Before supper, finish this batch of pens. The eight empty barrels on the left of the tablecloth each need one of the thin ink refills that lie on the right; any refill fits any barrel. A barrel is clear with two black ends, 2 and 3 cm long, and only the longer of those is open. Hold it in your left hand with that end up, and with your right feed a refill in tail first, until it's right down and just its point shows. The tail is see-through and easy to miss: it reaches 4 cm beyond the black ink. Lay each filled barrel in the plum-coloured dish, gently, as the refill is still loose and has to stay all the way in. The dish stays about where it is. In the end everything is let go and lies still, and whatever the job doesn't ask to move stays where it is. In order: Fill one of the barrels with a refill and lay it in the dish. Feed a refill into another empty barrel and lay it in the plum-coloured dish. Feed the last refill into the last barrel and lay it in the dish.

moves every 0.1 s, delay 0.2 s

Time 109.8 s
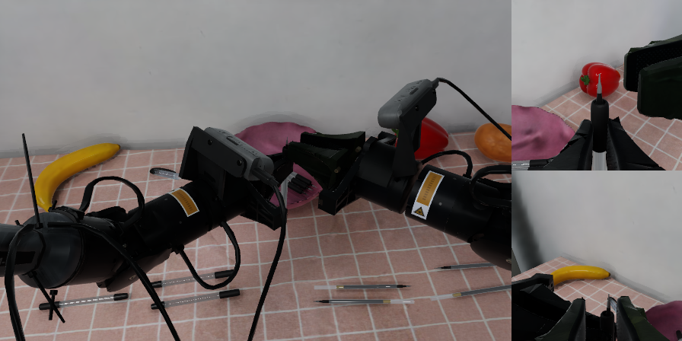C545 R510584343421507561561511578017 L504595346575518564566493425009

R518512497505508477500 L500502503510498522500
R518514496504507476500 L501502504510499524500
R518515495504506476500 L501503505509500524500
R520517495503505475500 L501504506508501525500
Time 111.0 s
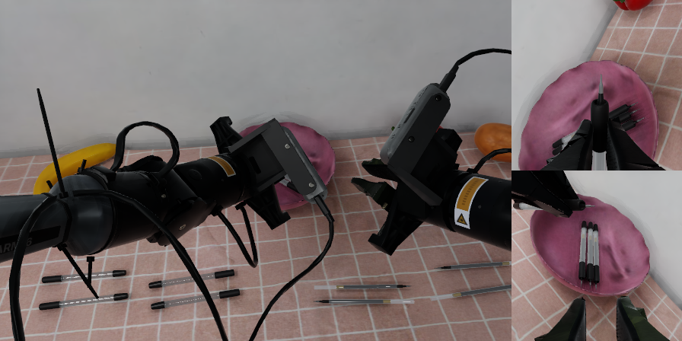C545 R530596338454551572556454569017 L503602354548554569542555428009

R524516497493498477500 L502521510497509526500
R524516497492497477500 L502522510496511525500
R524517497491495477500 L502522509494512524500
R524519496488495478500 L502522509493513523500
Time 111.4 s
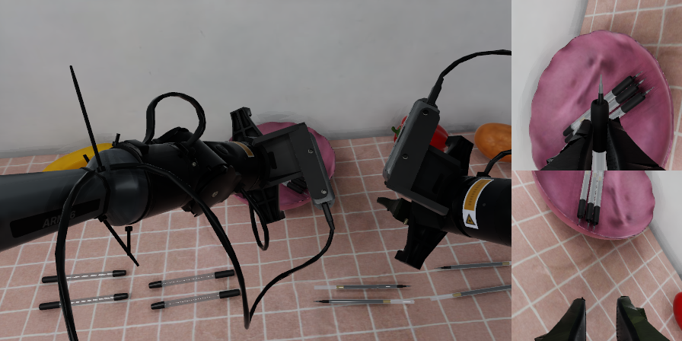C545 R537601337468566568542446573017 L503607358536567565519562424009

R525521496486495479500 L502523509492514522500
R526523496485495480500 L501524509491515521500
R526523496484495481500 L500524509491516520500
R525523496482494483500 L499523508490517518500
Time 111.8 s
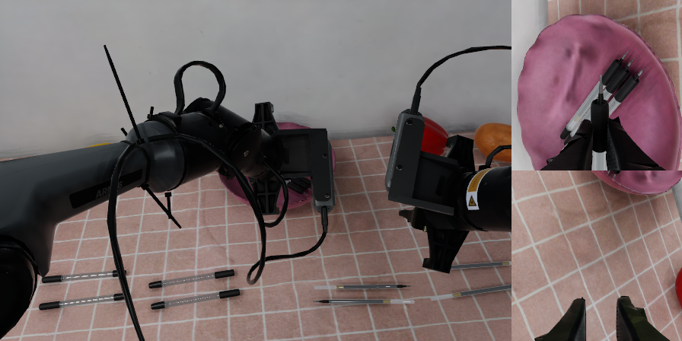C545 R545607335482582555522449583017 L504613363526581553489557418009

R525522496481493484500 L498523508490518517500
R524522495480493486500 L498523507490520515500
R524522494479492487500 L498523505489521513500
R525523493478492490500 L498522503489522511500
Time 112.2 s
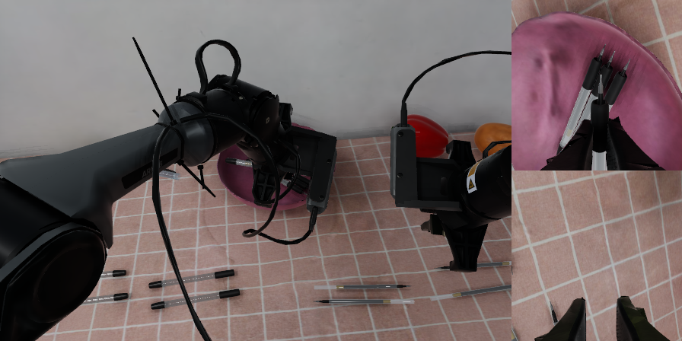C545 R551612335492591540510461592017 L505619366521589541467546418009

R524523493478493492500 L497520501490522509500
R517517494483495494500 L498515499493516507500
R514515494486496496500 L498514498494513505500
R513514495487497497500 L499513498495510503500
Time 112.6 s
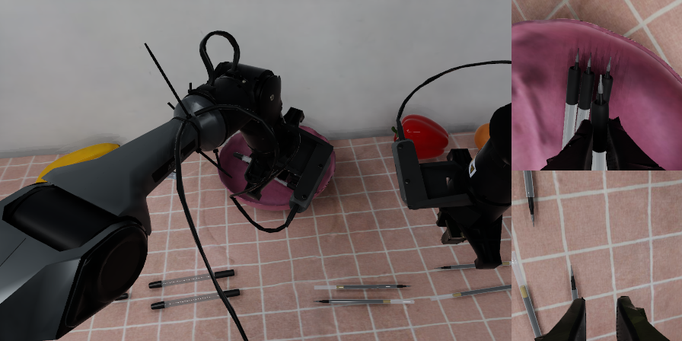C545 R557619334498598519499481598017 L504624368520594528445534424009

R513513495487497498500 L499512498496509502500
R512512495488497498500 L498512498496507502500
R510510494490498498500 L498511499496506502500
R507507495493499499500 L498508498497504502500
